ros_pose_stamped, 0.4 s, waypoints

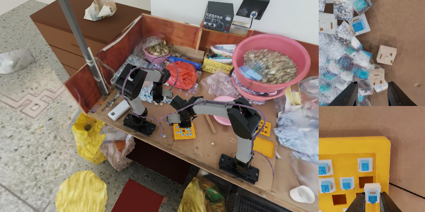R 102 64 43, 4 10 -99, 87 49 8, 12. L 203 272 39, 1 1 -100, -88 -47 -2, 25. Camera -353 0 928, 49 23 -84, 43 -90 0
right_pose: {position: {x: 0.1019, y: 0.0639, z: 0.0427}, orientation: {x: -0.503, y: -0.862, z: -0.052, w: 0.007}}
right_gripper: {position: 0.0121}
left_pose: {position: {x: 0.2031, y: 0.2717, z: 0.0389}, orientation: {x: -0.858, y: 0.513, z: -0.003, w: 0.008}}
left_gripper: {position: 0.0245}

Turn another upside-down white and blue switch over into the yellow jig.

right_pose: {position: {x: 0.0986, y: 0.0625, z: 0.0378}, orientation: {x: -0.503, y: -0.863, z: -0.037, w: 0.004}}
right_gripper: {position: 0.0075}
left_pose: {position: {x: 0.2012, y: 0.2710, z: 0.0316}, orientation: {x: -0.855, y: 0.518, z: 0.004, w: 0.004}}
left_gripper: {position: 0.0237}
